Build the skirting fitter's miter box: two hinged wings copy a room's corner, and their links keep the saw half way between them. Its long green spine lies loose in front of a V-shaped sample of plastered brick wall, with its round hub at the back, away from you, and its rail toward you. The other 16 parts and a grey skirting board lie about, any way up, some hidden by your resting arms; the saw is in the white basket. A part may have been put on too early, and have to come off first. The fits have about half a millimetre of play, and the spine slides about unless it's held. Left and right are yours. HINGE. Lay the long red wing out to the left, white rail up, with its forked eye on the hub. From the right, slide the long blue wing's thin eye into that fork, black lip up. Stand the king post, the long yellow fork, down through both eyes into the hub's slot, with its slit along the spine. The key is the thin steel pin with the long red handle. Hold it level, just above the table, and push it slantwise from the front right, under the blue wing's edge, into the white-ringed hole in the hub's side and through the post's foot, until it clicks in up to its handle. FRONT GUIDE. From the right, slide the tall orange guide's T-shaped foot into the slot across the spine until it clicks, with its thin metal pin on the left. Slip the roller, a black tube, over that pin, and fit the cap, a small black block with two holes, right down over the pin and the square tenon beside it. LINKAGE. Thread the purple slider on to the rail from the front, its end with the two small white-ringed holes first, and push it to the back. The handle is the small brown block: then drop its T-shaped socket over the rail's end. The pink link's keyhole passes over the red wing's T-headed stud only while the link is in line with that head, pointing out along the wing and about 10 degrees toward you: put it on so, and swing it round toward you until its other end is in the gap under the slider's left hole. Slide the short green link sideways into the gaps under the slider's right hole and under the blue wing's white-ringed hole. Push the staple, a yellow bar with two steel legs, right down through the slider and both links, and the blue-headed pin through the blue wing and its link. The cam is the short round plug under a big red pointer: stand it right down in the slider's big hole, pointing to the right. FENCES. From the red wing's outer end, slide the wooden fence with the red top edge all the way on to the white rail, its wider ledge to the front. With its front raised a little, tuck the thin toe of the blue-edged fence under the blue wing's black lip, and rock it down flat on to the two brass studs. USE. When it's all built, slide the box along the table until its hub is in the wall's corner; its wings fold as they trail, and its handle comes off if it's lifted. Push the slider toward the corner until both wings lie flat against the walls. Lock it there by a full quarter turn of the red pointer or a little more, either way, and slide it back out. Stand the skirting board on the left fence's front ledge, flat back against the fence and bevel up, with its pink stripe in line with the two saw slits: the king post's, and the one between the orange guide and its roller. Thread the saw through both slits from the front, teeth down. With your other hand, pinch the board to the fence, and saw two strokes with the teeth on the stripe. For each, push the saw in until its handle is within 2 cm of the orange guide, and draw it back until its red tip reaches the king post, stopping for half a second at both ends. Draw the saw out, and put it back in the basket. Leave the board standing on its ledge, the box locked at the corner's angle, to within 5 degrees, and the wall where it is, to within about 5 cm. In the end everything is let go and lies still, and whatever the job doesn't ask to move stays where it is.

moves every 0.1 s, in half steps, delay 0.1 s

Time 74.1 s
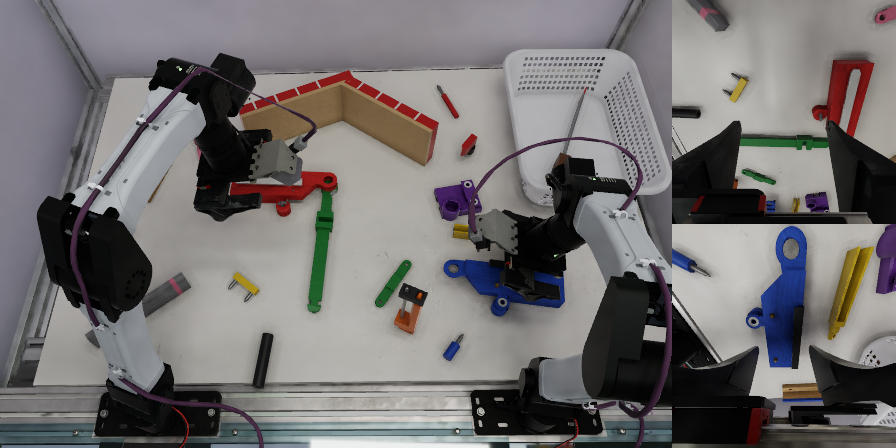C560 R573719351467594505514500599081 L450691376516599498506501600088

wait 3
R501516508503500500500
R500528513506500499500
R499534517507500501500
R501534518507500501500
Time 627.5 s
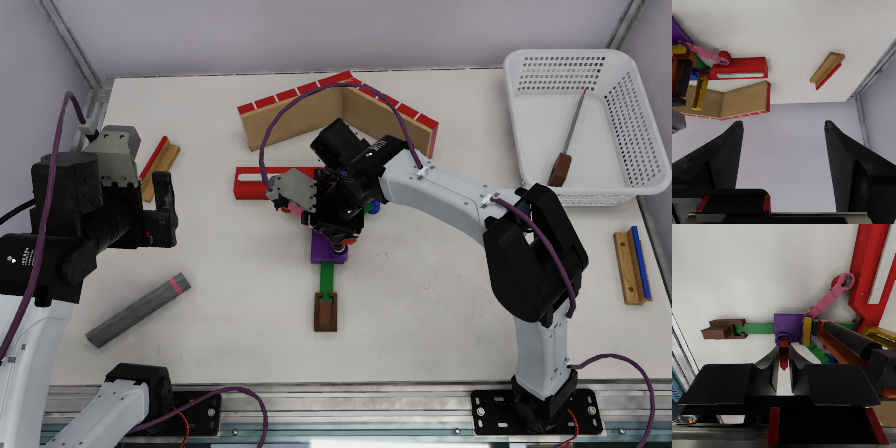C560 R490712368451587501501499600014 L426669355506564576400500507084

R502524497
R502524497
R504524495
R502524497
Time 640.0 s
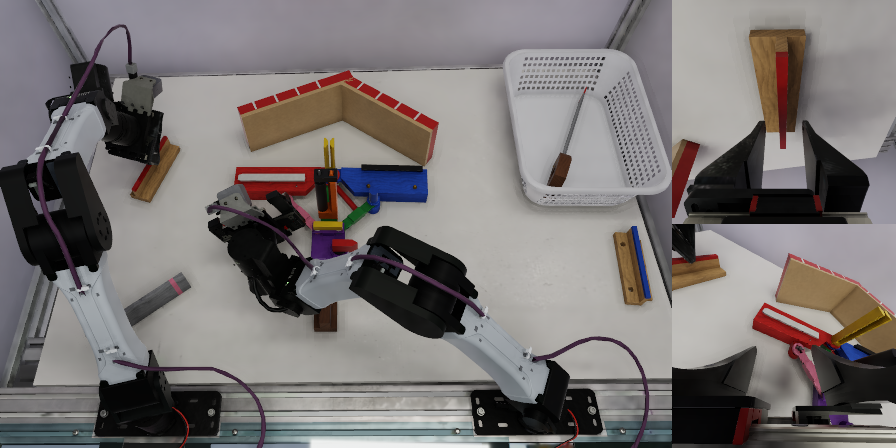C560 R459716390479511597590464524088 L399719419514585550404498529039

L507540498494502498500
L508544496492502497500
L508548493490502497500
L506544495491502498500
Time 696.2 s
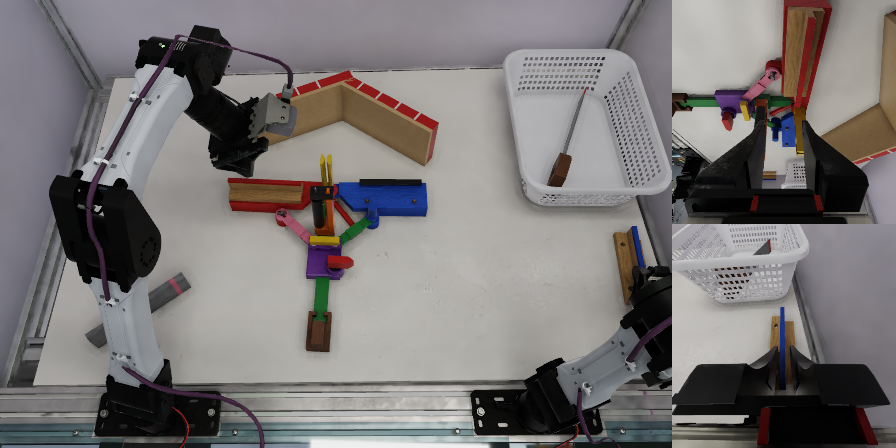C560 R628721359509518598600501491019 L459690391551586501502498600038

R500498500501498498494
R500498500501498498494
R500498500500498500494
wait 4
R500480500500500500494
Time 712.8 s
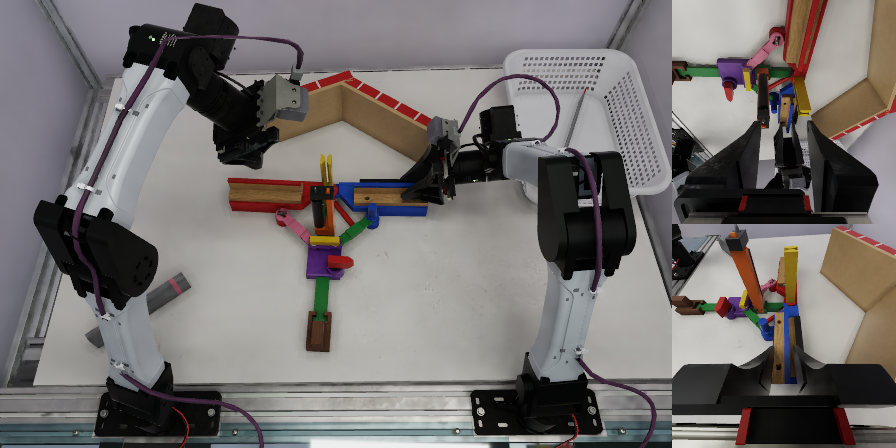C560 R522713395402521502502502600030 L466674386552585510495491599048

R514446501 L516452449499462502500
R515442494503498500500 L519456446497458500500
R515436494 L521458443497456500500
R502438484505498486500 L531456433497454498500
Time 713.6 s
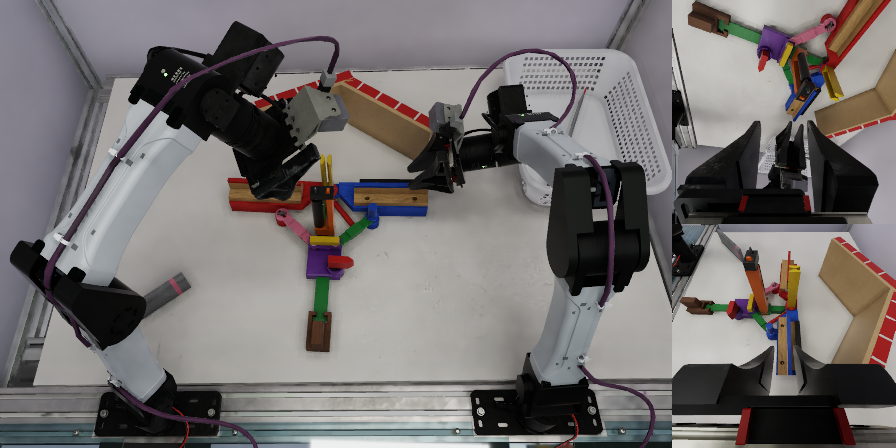C560 R524701392405531502501496600030 L478662363546587520463498593048

R481490465500504464500 L518470463501450488500
R489494461500508464540 L521474463503448487500
R495502461498512463540 L522476462504442485500
R499508469496512469540 L525484458504436485500
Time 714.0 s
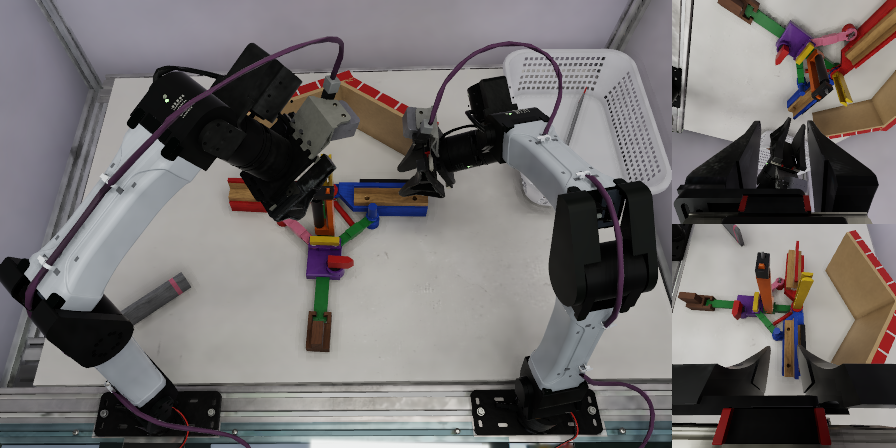C560 R520698387412546504500491600056 L482659353543587526446502584048

R499502479496508479520 L530486455506432482500
R505504494496506489515 L527496468509428482500
R508510496493506492505 L526506480511426483500
R504506495494504495500 L526516490515424484500
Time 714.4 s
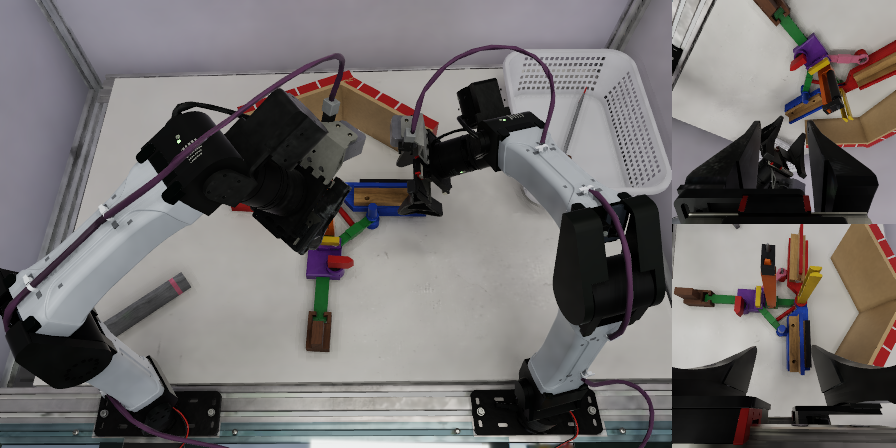C560 R519698384417555507502490599088 L487661342538587533427505568048

R502504494494502498500 L525524497519424485500
R502502494 L523536503528426486500
R499502494 L520540510534428488500
R498500499 L517544518544432489500
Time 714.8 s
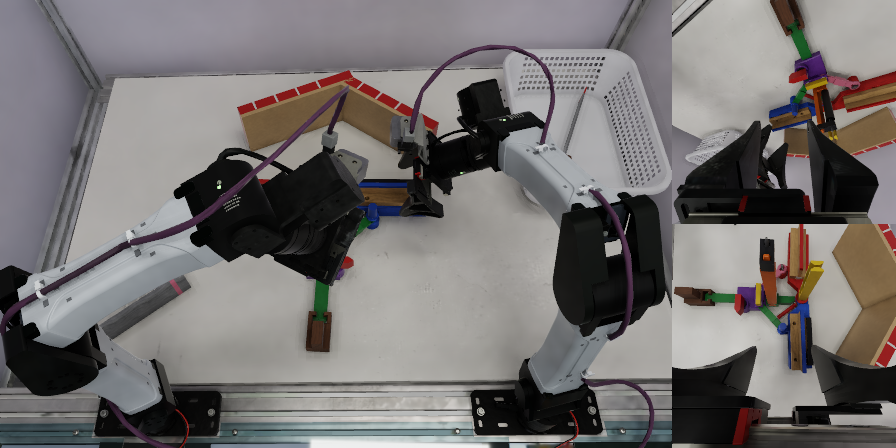C560 R520699384418556507503492600088 L491670336525586545411502546048

L513544523551436489500
L509550525557442488500
L509550525563446488500
L508550522568454484500
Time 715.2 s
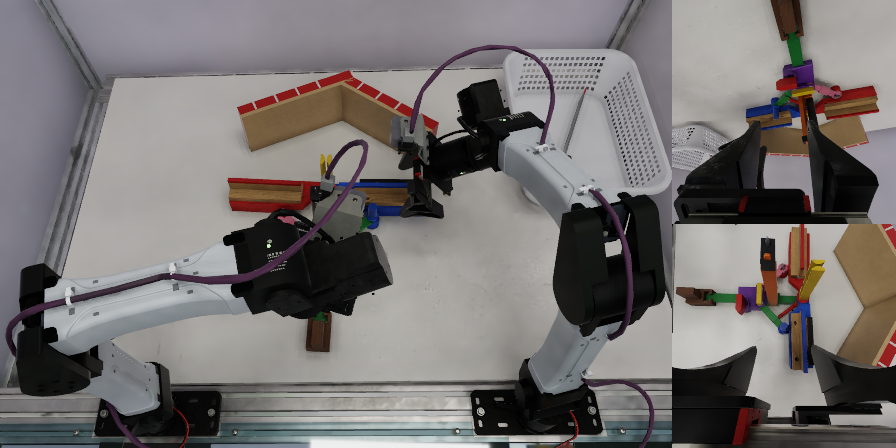C560 R520699383418556507503493600088 L492681333511577562403494525048

L509550517572460482500
L505552509571470477500
L504550505569478473500
L503532510559484472500
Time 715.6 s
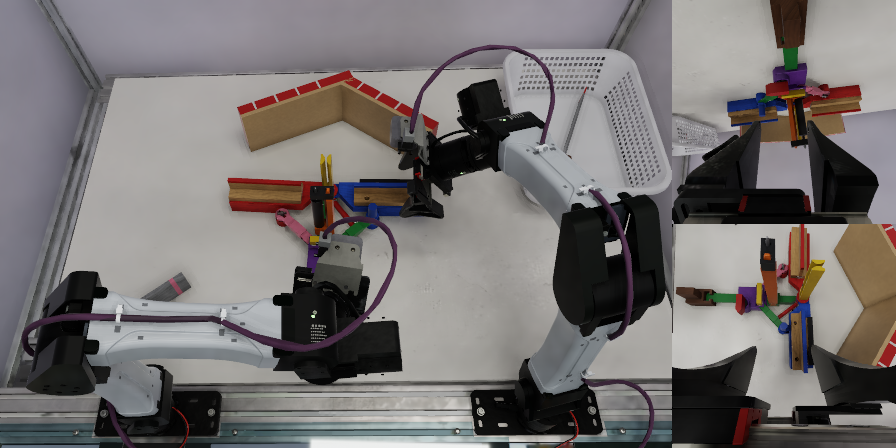C560 R520699383418556507503493600088 L491695330502559580401490510048

L501530506548488474500
L498528503538492477500
L492532501531494483500
L490528500527496488500
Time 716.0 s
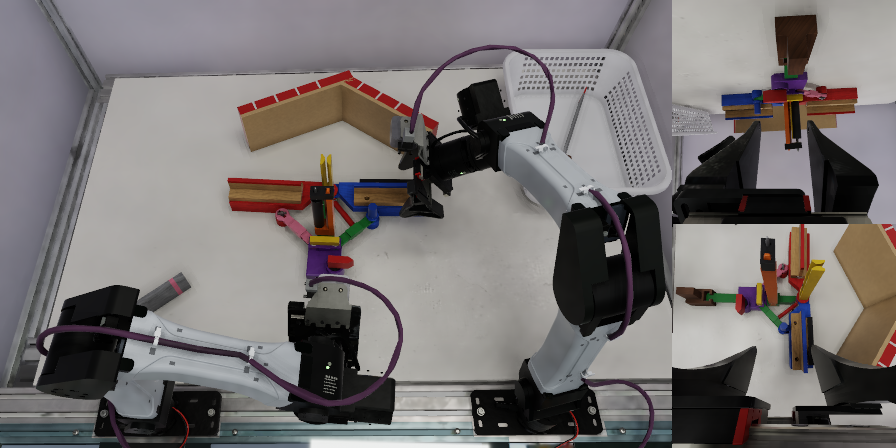C560 R520699383418556507503493600088 L490704327502546589400495505048

L493520502524498488500
L492514504523498490500
L491508508521500493500
L494502508519500495500
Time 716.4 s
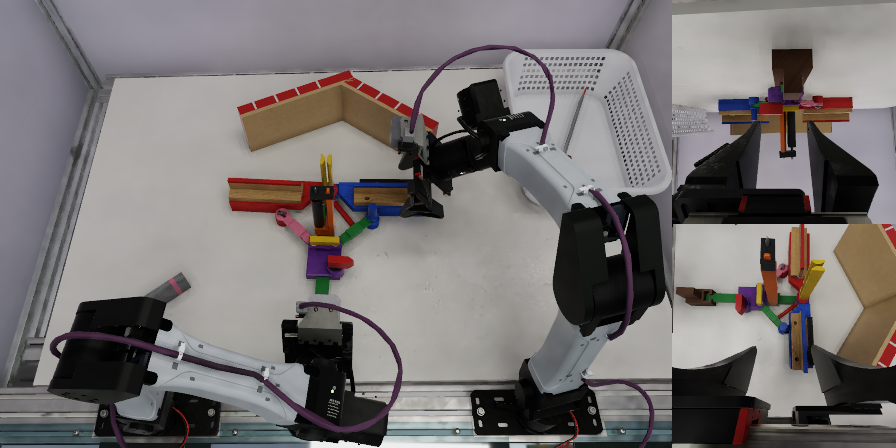C560 R520699383418556507503493600088 L488710325502543590400499503048

L493500509518502496500
L493498509518502496500
L493500509518504499500
L494500511518504499500
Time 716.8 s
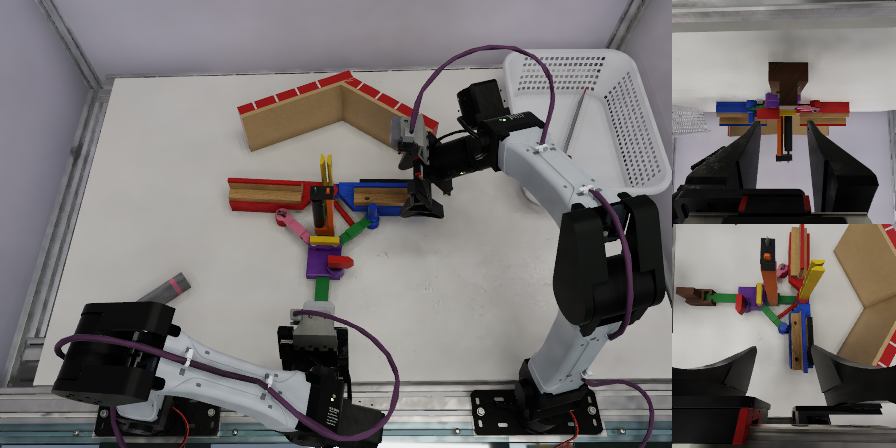C560 R520699383418556507503493600088 L487713324502543590400500502048

L497496510518504499500
L499490512518504499500
L502486514518504499500
L501484516518504499500
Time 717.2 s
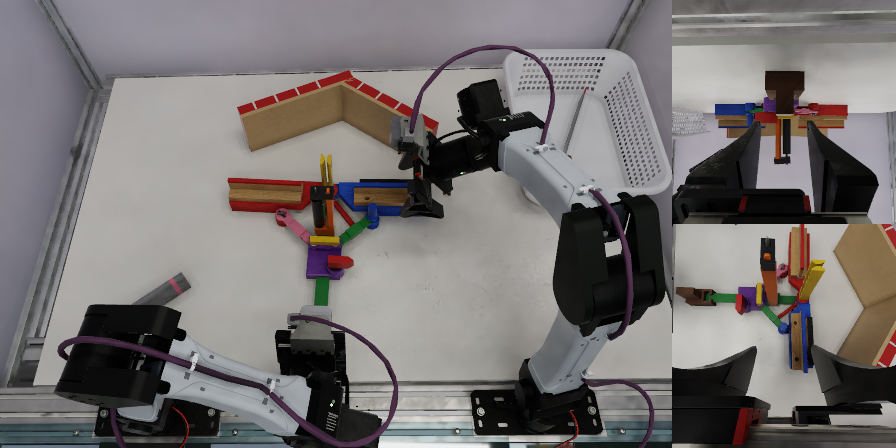C560 R520699383418556507503493600088 L486715323502543590400501502048

L501484516517504501500
L501484516517504501500
L500484513516504499500
L501486511513502500500
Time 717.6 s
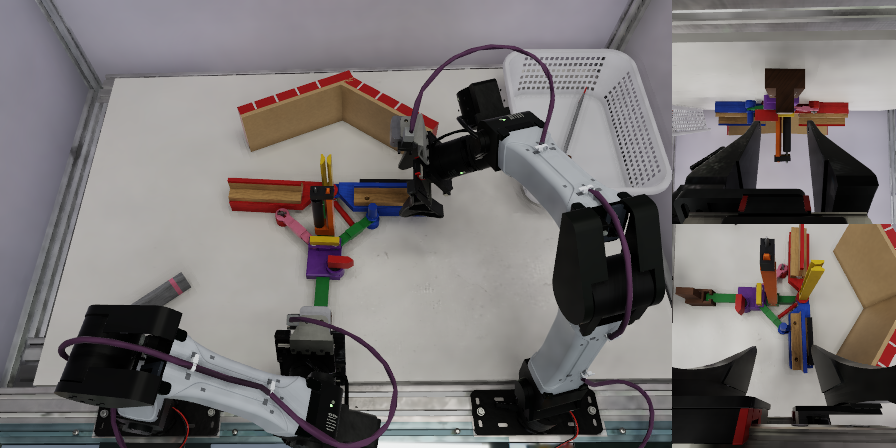C560 R520699384418556507503493600088 L486714324503540592400501502048

L501490508510502500500
L502492504
L499496502
hold
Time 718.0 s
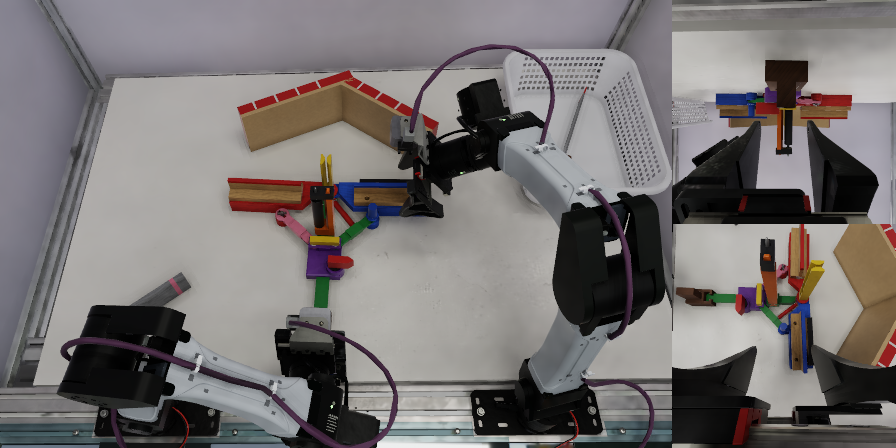C560 R520699384417556507503493600088 L486713325504535594400502503048

hold
hold
hold
hold
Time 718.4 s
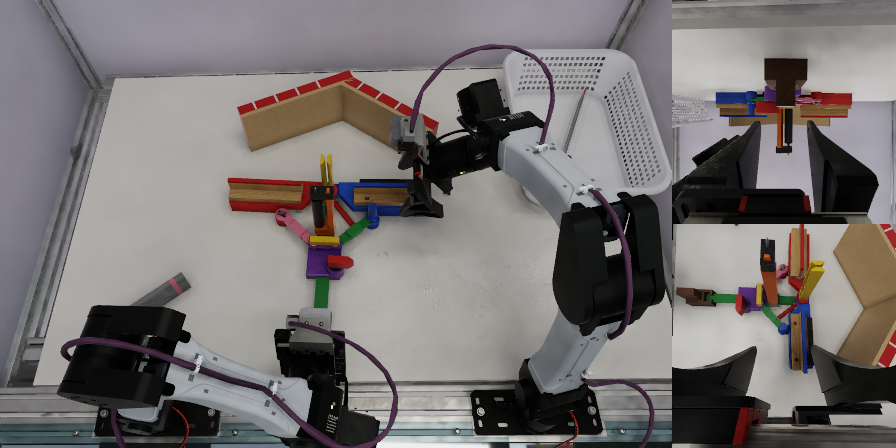C560 R519699384417556507503493600088 L486713325504535594400501504048

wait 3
L508516503497500498500
L514526508498502496500
L518534509496502495500
L511536511
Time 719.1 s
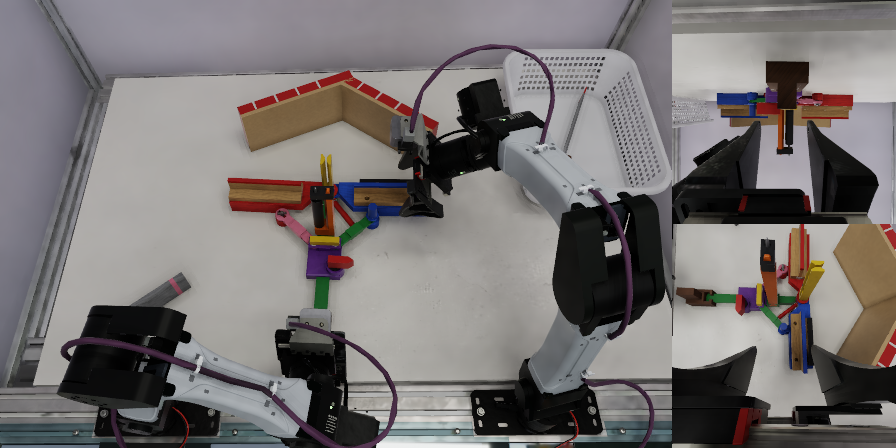C560 R519699384417556507503493600088 L487713325504535594400502504048

L509530515498500499500
L503526515
L505518514
L502518514
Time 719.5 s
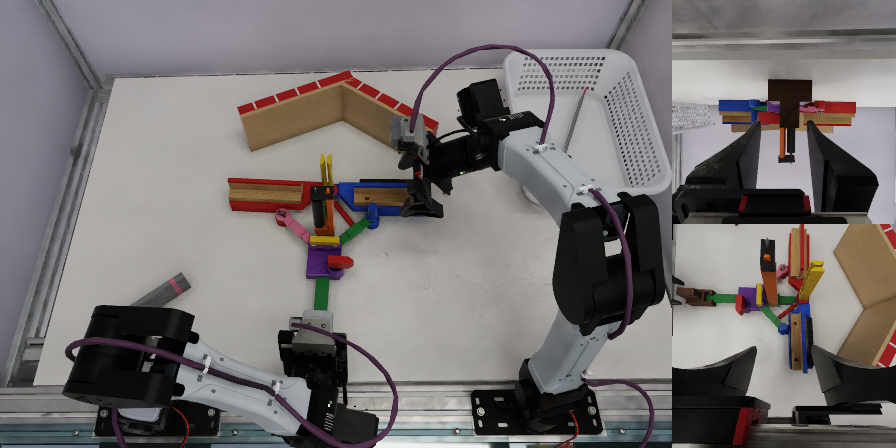C560 R519698384417556507503493600088 L487718326506535593400502505048

L499518514
L499516514502498501500
L499514512
L499512512500498503500
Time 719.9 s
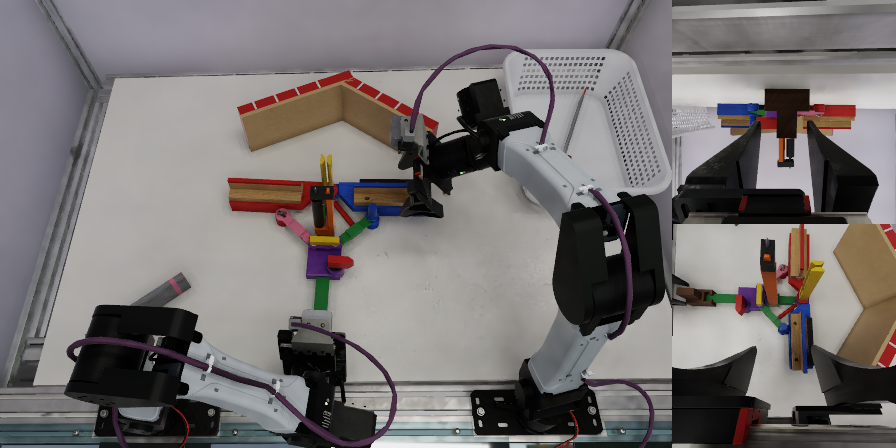C560 R519698384417556507503493600088 L487720327506536593400502505048

L499508512
L499506512
L500504510
L500504510
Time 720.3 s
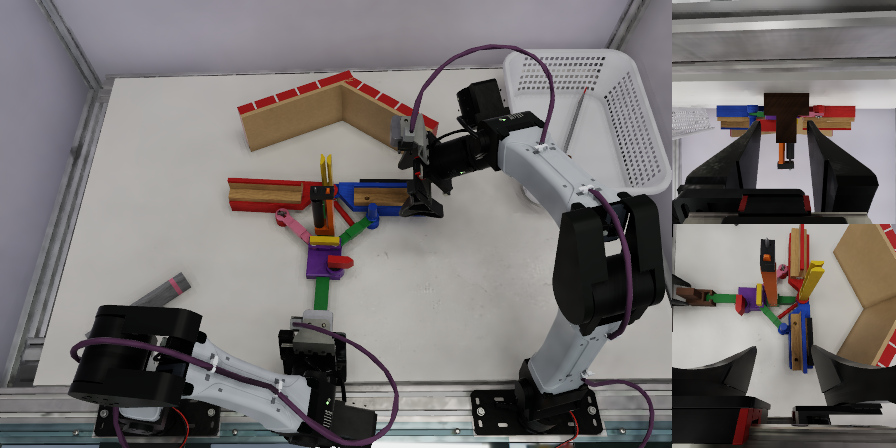C560 R519698384417556507503493600088 L487721327505536593400501505048

L498504509
L498504509
L499504507
L501502506
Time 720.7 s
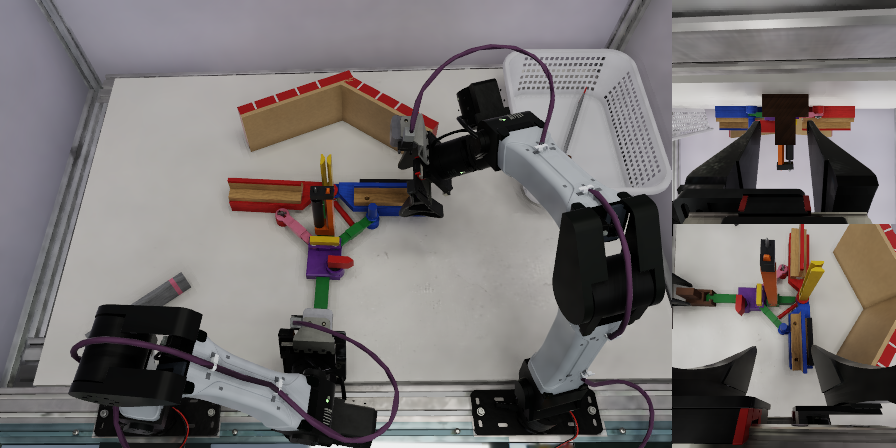C560 R519698384417556507503493600088 L486721328504536593400501505048

hold
hold
hold
L500498500500500500460
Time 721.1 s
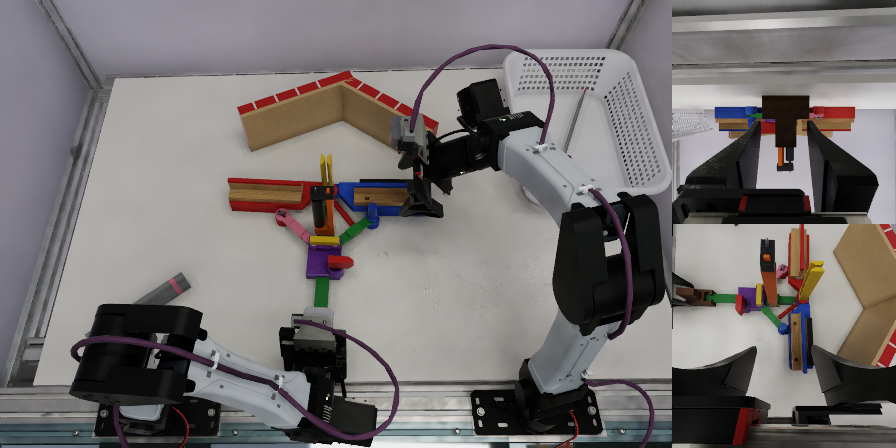C560 R519698384417556507503493600088 L486722328504536593400500505048

L500498500500500500460
L500498500500500500464
L500500500501500498483
L500500500501500498483
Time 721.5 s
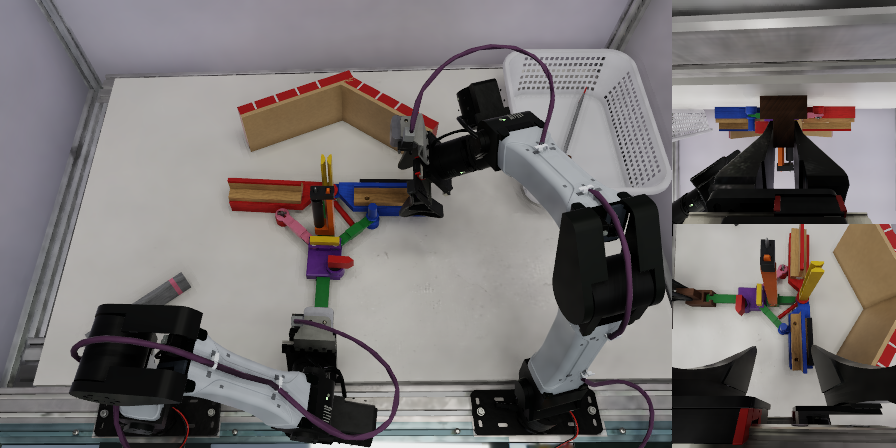C560 R519698384417556507503493600088 L486722328504536593400500505018

L500500500501500498483
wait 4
L512500504501504498490
L523500510501508498490
L527498521501512498490
L532496527498512496490
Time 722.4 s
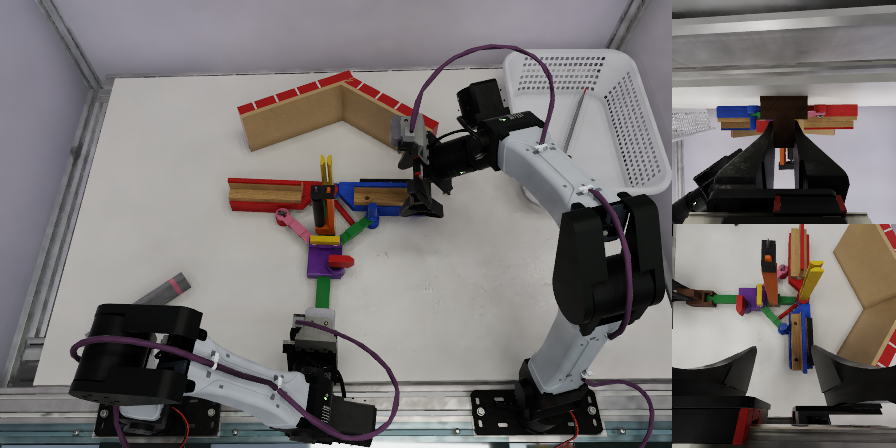C560 R519698384417556507503493600088 L487722329506534594400499507018

L539490541496516492490
L546486545495518491490
L536484561496520489490
L529482573497520490490
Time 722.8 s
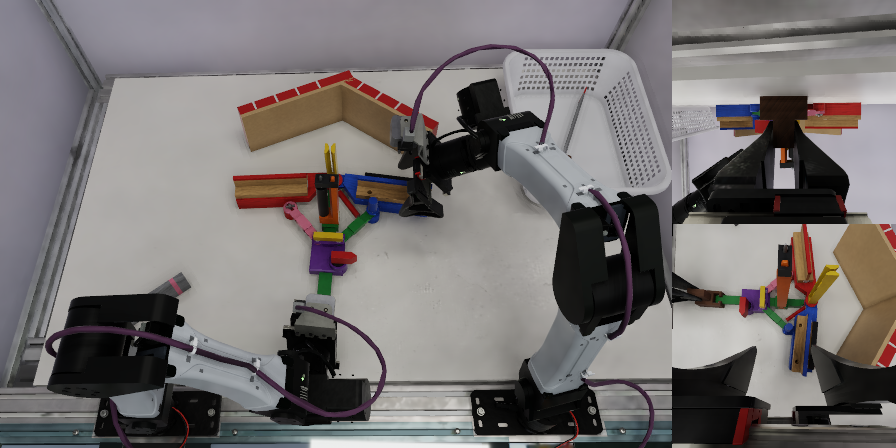C560 R519698384417556507503493600088 L487722336510533594401499510018

L530480553497518490490
L530482559498516493490
L527484566498514496490
L527484556498512493490
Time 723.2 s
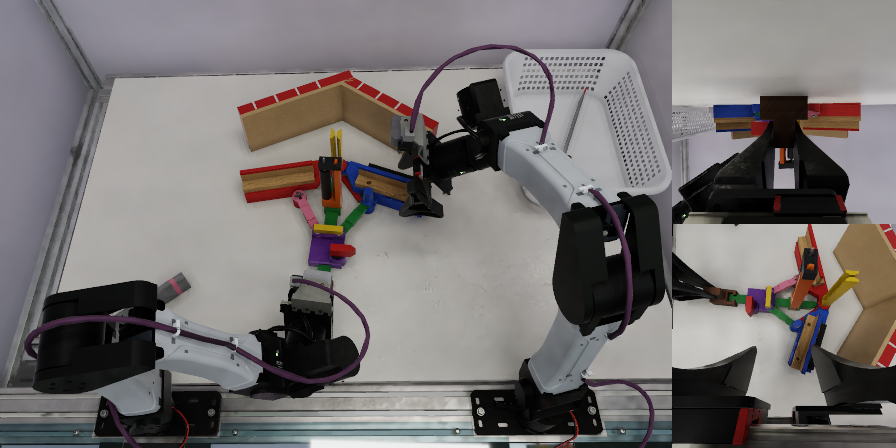C560 R519698384417556507503493600088 L486722344512534593401499513018

L523486566499510494490
L523490571501510496490
L523490558501508493490
L521490564499506494490
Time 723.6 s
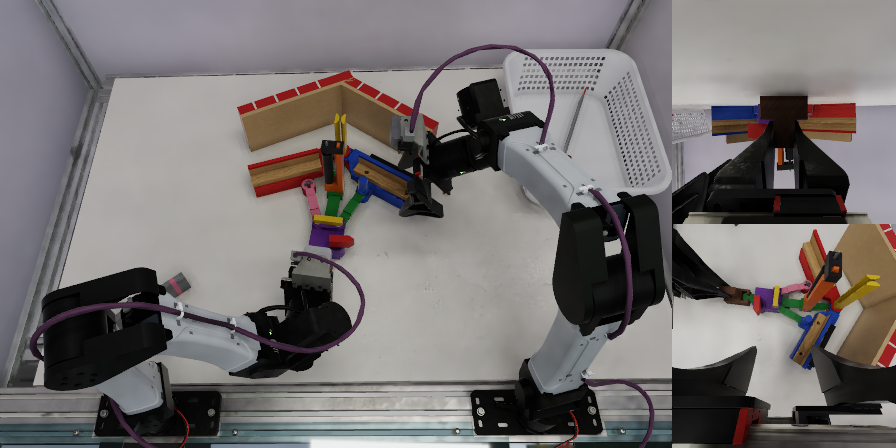C560 R519698384417556507503493600088 L485722355512535593401499513018

L524492561500506497490
L522492553500506497490
L523492556
L500500500500500500490
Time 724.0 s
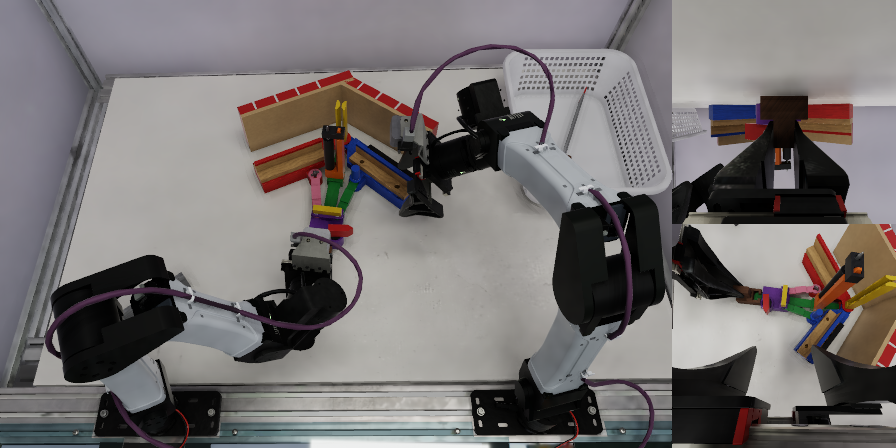C560 R519698384417556507503493600088 L485722361511535593401500512018

L500500500
L499500494
L498500496
L499500494
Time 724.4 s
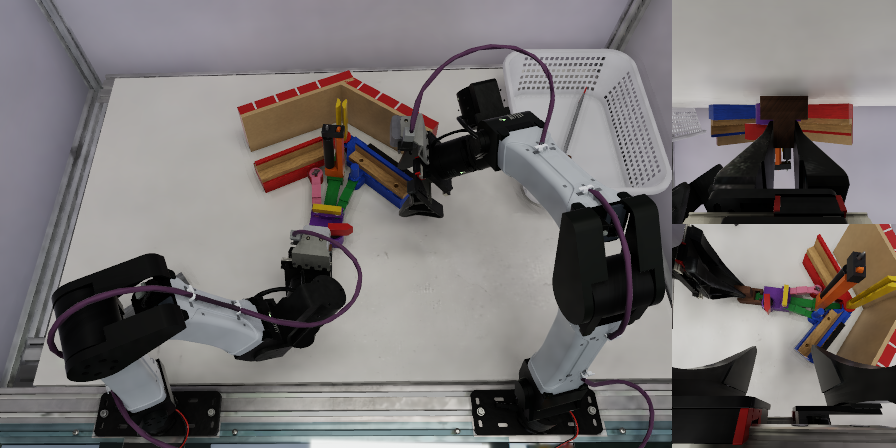C560 R519698384417556507503493600088 L485722362511534593401500512018

L499500494
L499500494
L499500494
L498500496
L500500503
L503500510
L505500519
L510500526
L512498540
L515498549500498500490
L514500551
L513500548
L513498545500500500490
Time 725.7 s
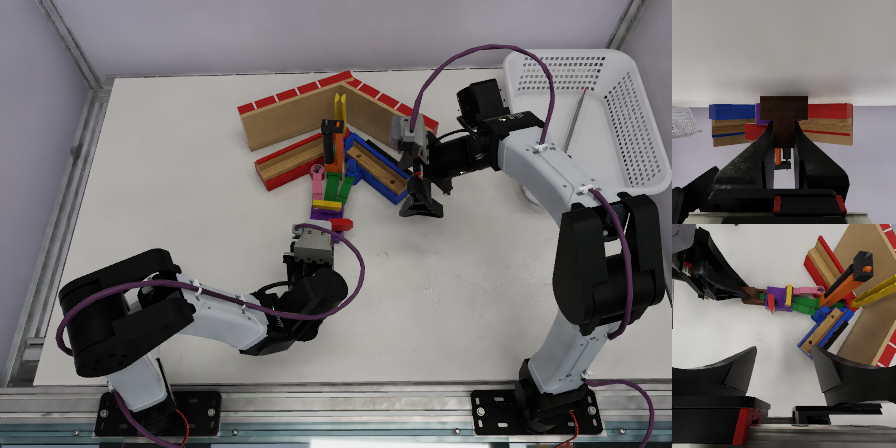C560 R519698384417556507503493600088 L486722365510534594401500510018

L513500543
L513500545500500500490
L514500544
L512500540
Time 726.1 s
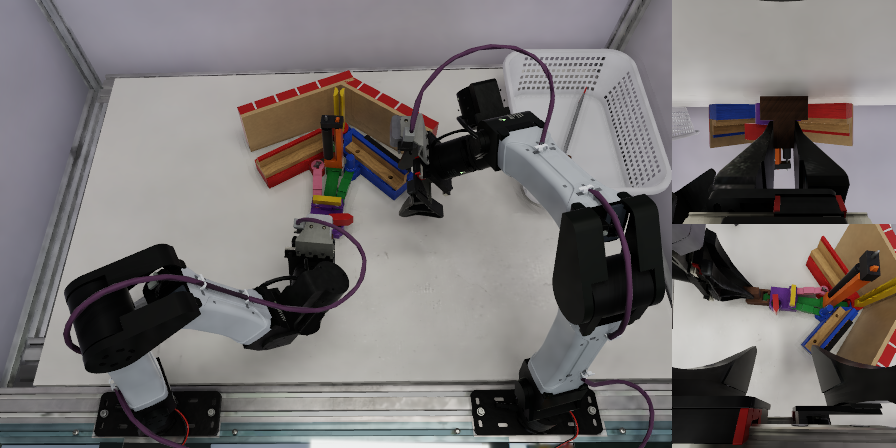C560 R519698384417556507503493600088 L486722368509534594400500509018

L512498540498500499490
L511500539
L512500537
L510500533
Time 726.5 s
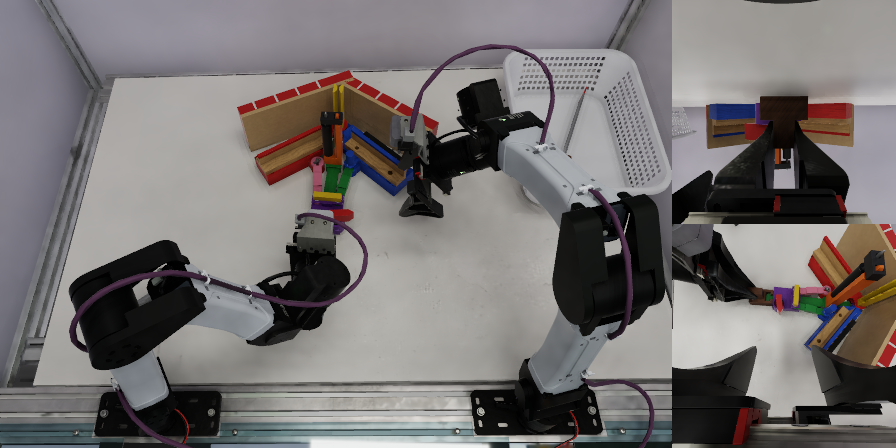C560 R519698384417556507503493600088 L486722370508534594400500508018

L511500529
L509500527
L509498527
L509500527
L510500523
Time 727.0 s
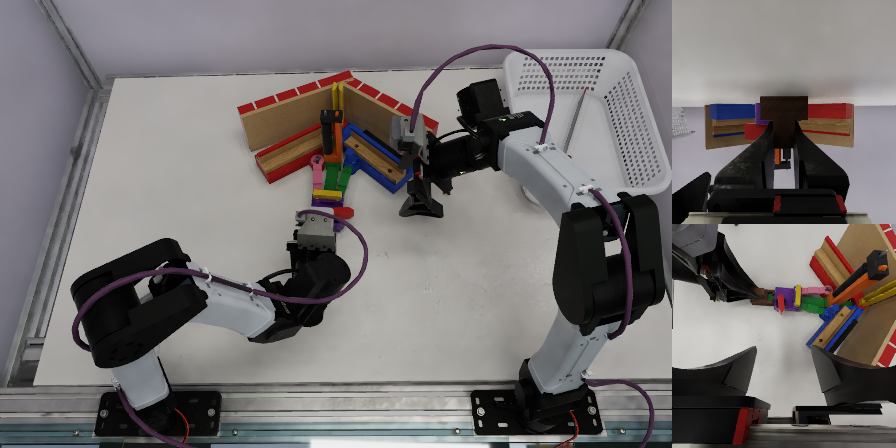C560 R519698384417556507503493600088 L486722371507534594400500508018

L509500515
L508500506
L508500506
L508500506
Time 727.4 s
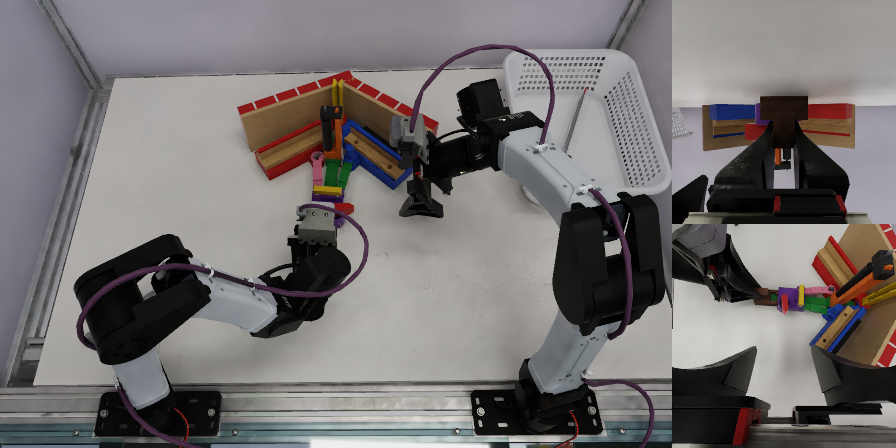C560 R519698384417556507503493600088 L487722373507534594400500508018

L508500506
L508500506
L508500506
L508500506
L508500506
L508500506
L508500506
L511500509
L514498511
L515500514
L513500515
L513500513
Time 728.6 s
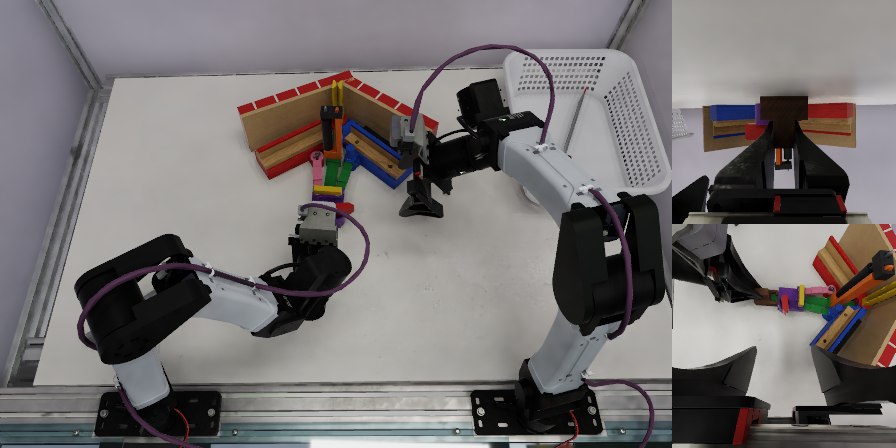C560 R519698384417556507503493600088 L487722373507534594400499508018

L515500514
L515500514
L513500513
L513500513
L513500513
L513500513
L513500513
L515500514
L513500513
L515500514
L513500513
L513500513
L506500505498502499490
L499500494500500500490
L498500486
L497502478499502502490
L498502473
L497502468499504502490
L500500467
L500500470499506502490
L500500477
L499500484
L500500490
L505500494
L505500494499506502490
L506500499
L505500506
L506500505
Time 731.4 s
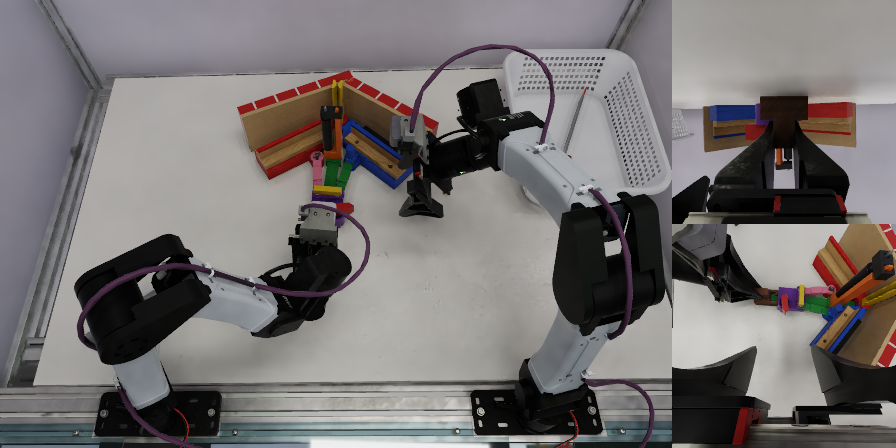C560 R519698384417556507503493600088 L487722373507534594400498508018

L507500508
L506500512498502499490
L505500514
L506500515
L506500515
L506500515
L506500515
L506500515
L506500515
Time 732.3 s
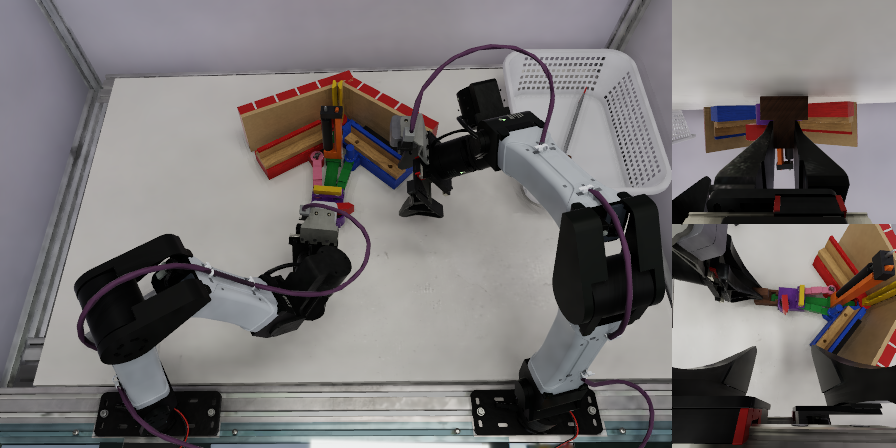C560 R519698384417556507503493600088 L487722373507534594400497509018

L506500515
L506500515
L506500515
L506500515
L506500515
L506500515
L506500515
L506500515
L506500515
L506500515
L503500510
L499500504500500500490
L498500499
L497500498
L497500498
L497500498
L497502498
L497502498
L497500498
L497500498
L497500498
L497500498
L497502498
L497502498
L497502498
L497502498
L497500498
L497500498
L497502498
L497502498499498502531
L497502498499498502531
L497500498499500502528
L508500493
L511500493
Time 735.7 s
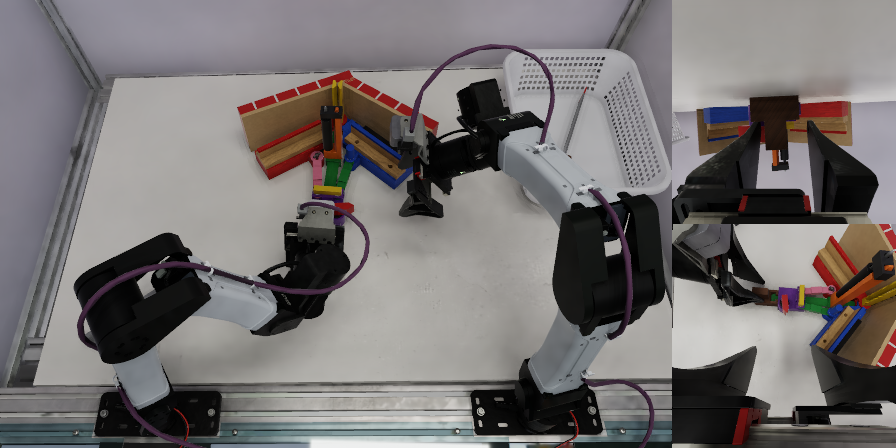C560 R519698384417556507503493600088 L485722374505534594400496506048

L511500493
L511500493
L509492489
L508484486
L506472482
L505460481
L506444479
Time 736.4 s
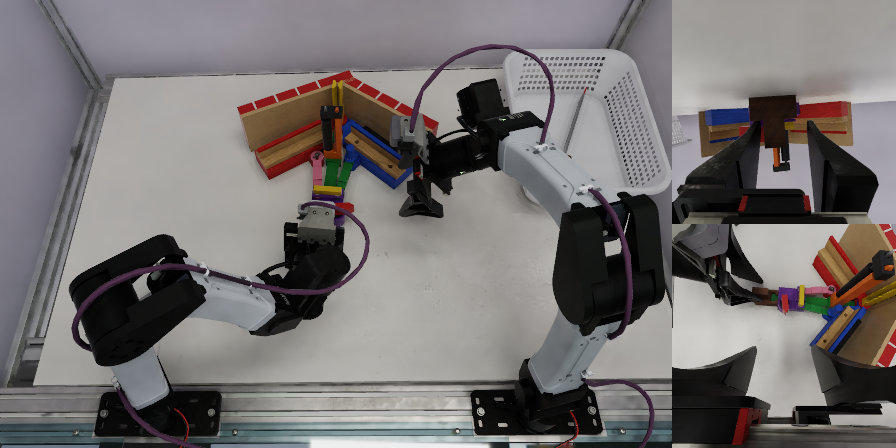C560 R519698384417556507503493600088 L484722372505536593401493508048

L507428481505498491500
L511416506507496488500
L512410530508496486500
L510428533507494488500
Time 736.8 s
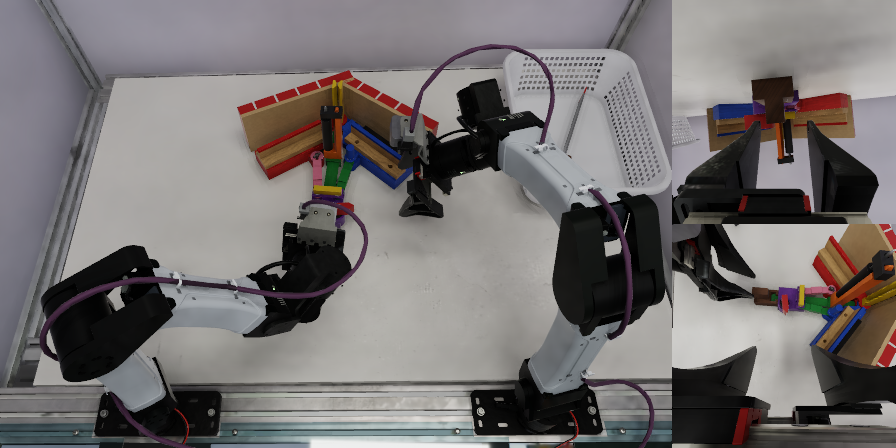C560 R519698384417556507503493600088 L484717369507538592401491511048

L503450525507494491500
L502466514506496492500
L504468511506498492500
L506466512507498491500
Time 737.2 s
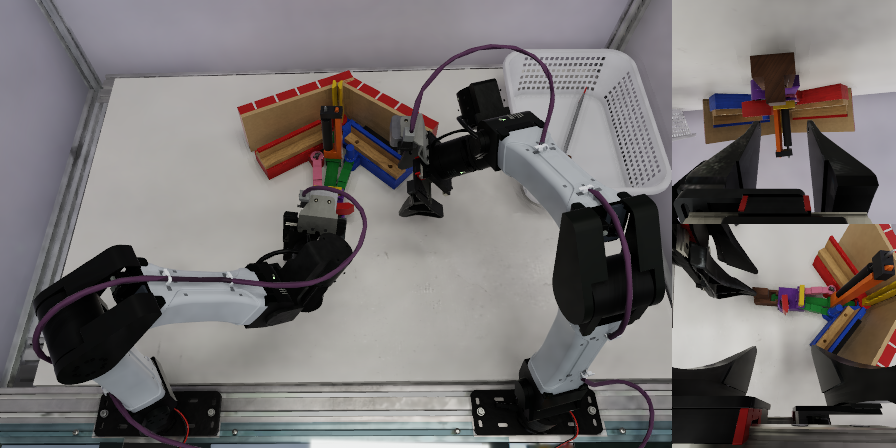C560 R519698384417556507503493600088 L485712371506538592401492509048

L507464513509498489500
L507464513509498489500
L507470513507498491500
L505478509506498492500
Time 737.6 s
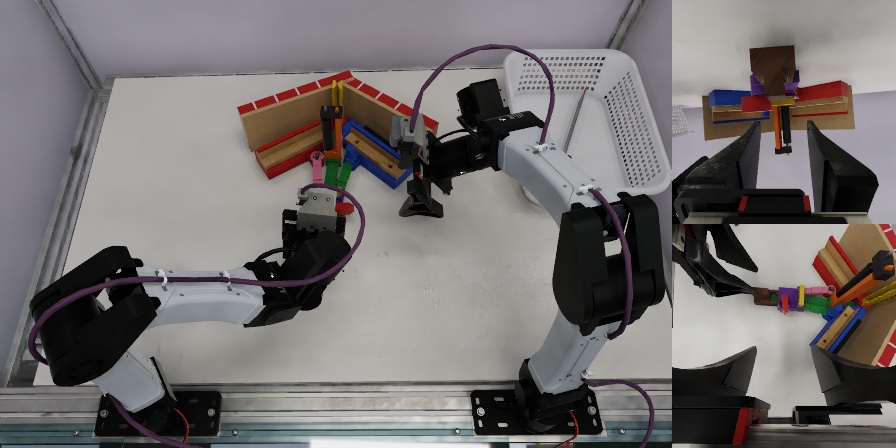C560 R519698384417556507503493600088 L485710372506537593401494509048

L505488506504498495500
L502496501
hold
hold
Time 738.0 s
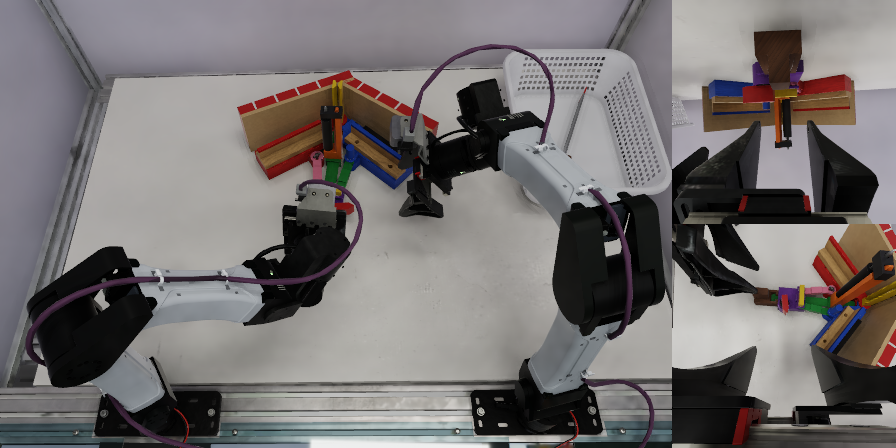C560 R519698384417556507503493600088 L486708373507536593400496509048

L499500502503500500460
L497502500502500501460
L498502499502500501464
L494506498499498502492
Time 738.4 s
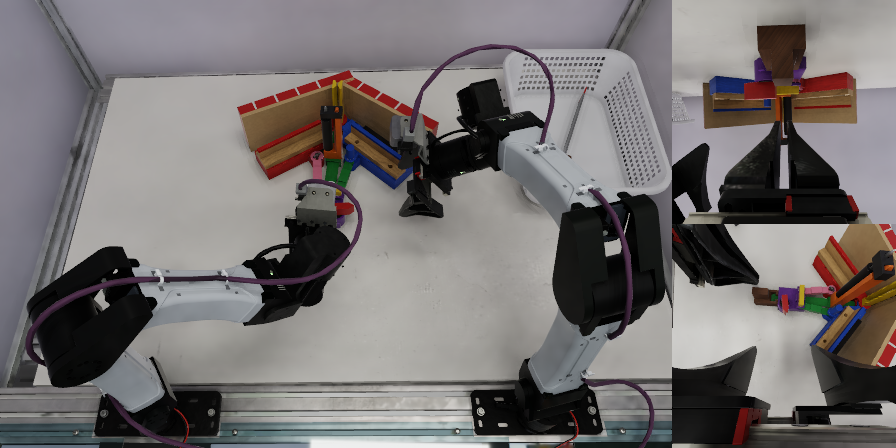C560 R519698384417556507503493600088 L487707373507534594400497509005

L494508498
L495508496
L495508496
L497508498
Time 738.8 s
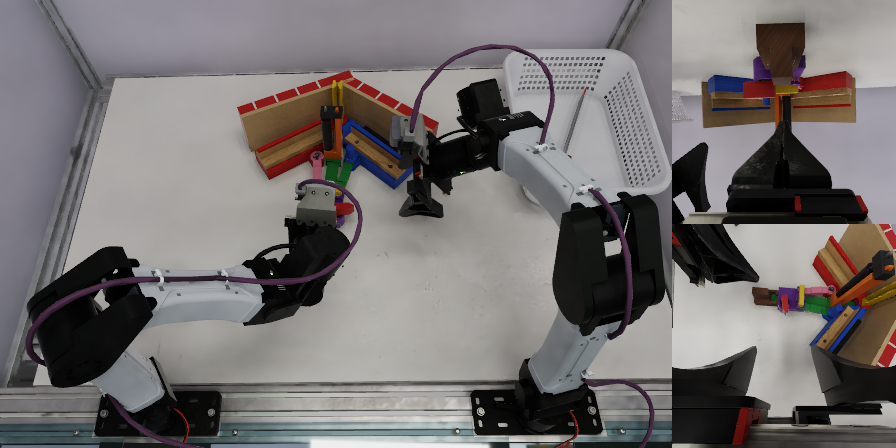C560 R519698384417556507503493600088 L486707374507534594400497508000

L497508498
L497508498
L497508498
L497508498
L497508498
L498506499
L500506497
L500504497
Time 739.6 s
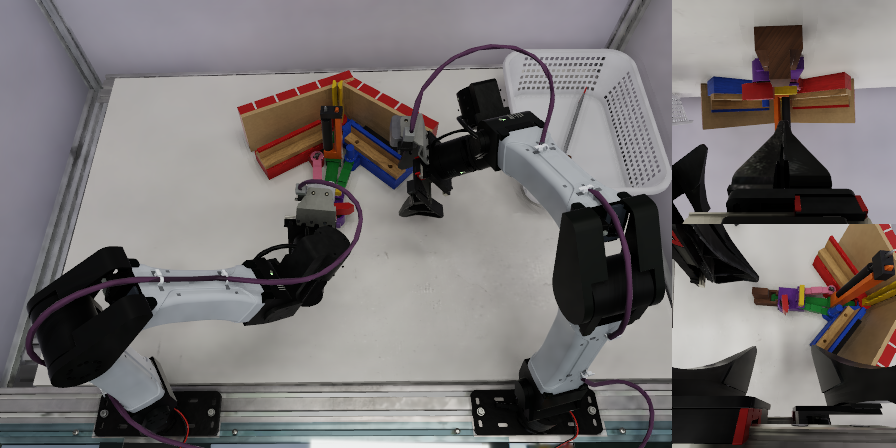C560 R519698384417556507503493600088 L486707373506534594400497508000

L498504499
hold
R505502529506508499500 L508500526490508503500
R509502560511516499500 L514496551482516504500
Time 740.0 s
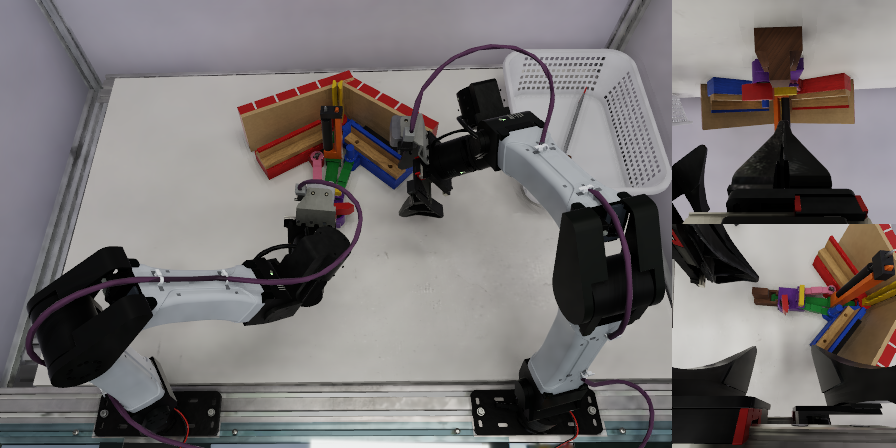C560 R519698384417556507503493600088 L486707373506535594400497508000

R516502588514526498500 L518498577472524504500
R521502607517532498500 L528496588469532501500
R523496598517530498500 L531504564472534501500
R526490594518530499500 L531536539476534502500
